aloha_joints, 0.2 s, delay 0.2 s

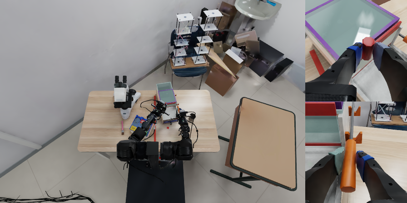R joints 10 16 -3 56 10 13 24, 412 -197 135, 97 17 -20, 18 -98 0, 14. L joints -32 2 39 64 -15 4 16, 427 -83 200, 77 -53 -35, -57 -82 0, 14. Camera -167 -11 1354, 47 2 -88, 1 -100 -2
[-0.561, 0.027, 0.683, 1.121, -0.265, 0.065, 0.275, 0.14, 0.173, 0.280, -0.047, 0.973, 0.169, 0.234, 0.413, 0.14]

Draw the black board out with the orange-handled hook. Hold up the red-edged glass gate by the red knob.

[-0.600, -0.026, 0.748, 1.231, -0.345, 0.125, 0.358, 0.00, 0.008, 0.314, 0.015, 1.248, 0.222, 0.236, 0.307, 0.00]
